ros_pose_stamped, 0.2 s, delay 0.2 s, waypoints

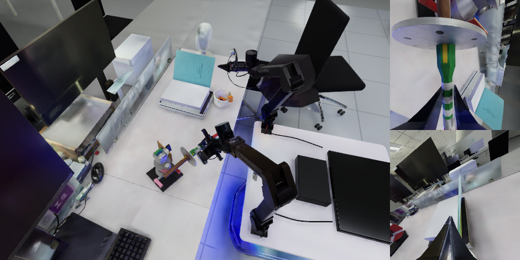R 338 -471 228, 99 6 -14, -1 -90 -44, 0. L 322 52 148, 72 -16 -68, 60 -35 72, 18. Camera 201 627 1023, 16 -60 -79, -97 -26 0
right_pose: {position: {x: 0.3384, y: -0.4705, z: 0.2285}, orientation: {x: -0.740, y: 0.153, z: -0.633, w: 0.168}}
right_gripper: {position: 0.0000}
left_pose: {position: {x: 0.3223, y: 0.0517, z: 0.1483}, orientation: {x: 0.770, y: 0.496, z: 0.284, w: 0.285}}
left_gripper: {position: 0.0179}

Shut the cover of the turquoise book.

right_pose: {position: {x: 0.3424, y: -0.5095, z: 0.2351}, orientation: {x: -0.711, y: 0.184, z: -0.664, w: 0.140}}
left_pose: {position: {x: 0.3232, y: 0.0570, z: 0.1492}, orientation: {x: 0.768, y: 0.499, z: 0.294, w: 0.276}}
left_gripper: {position: 0.0000}
